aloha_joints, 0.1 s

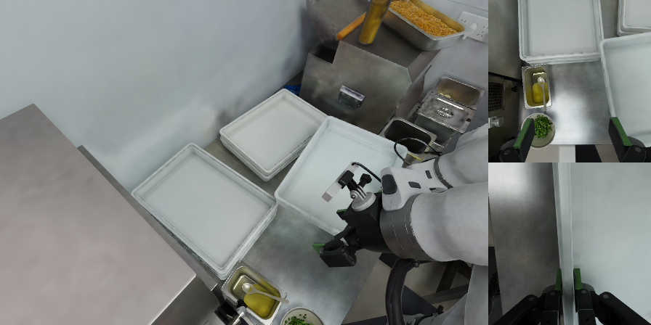R joints 46 -15 10 -155 -26 151 -17, 277 48 193, 34 4 -94, 93 13 34, 17. L joints 5 -62 6 -161 2 127 10, 349 366 394, 46 2 -89, 1 -100 -2, 91. Camera 352 625 910, 38 -43 -82, -75 -66 0
[0.089, -1.084, 0.097, -2.811, 0.042, 2.211, 0.172, 1.00, 0.806, -0.259, 0.183, -2.697, -0.455, 2.628, -0.304, 0.18]

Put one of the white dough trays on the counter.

[0.089, -1.084, 0.097, -2.811, 0.042, 2.211, 0.172, 1.00, 0.798, -0.213, 0.356, -2.748, -0.555, 2.664, 0.018, 0.00]
